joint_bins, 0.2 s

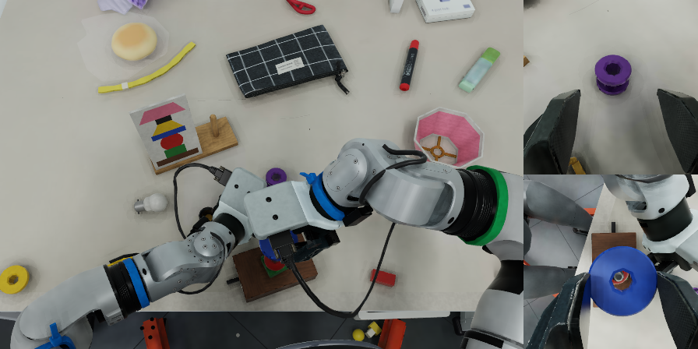R joints -99 -52 56 -19 56 66 60, 228 -14 160, -8 50 -86, 98 18 1, 50. L joints -61 51 -72 -14 -76 14 30, 341 -10 52, 66 -57 -49, -65 -76 0, 55. Camera 76 32 671, 43 -7 -90, -15 -99 0

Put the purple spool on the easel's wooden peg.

127 129 127 127 129 130 126 131 130 119 127 131 128 128 142 172
